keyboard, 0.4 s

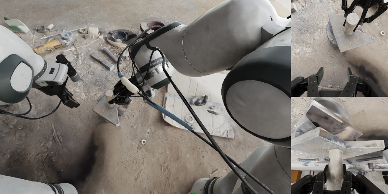R -138 597 408, -80 58 -15, 19 1 -98, 37. L -279 531 350, 18 97 16, 64 0 -76, 62. Camera 769, 4 81 58, 100 -5 0

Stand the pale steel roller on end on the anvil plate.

R> z29
